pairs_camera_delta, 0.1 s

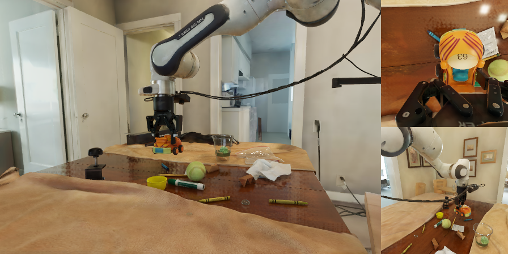R -93 55 775, 2 100 7, 90 1 -44, 67. Camera 250, -2 -99 -11

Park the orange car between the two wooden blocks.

position x=+37 y=-15 z=-10 rotation rx=+2.0 ry=+14.4 rz=+1.7 grip=-40
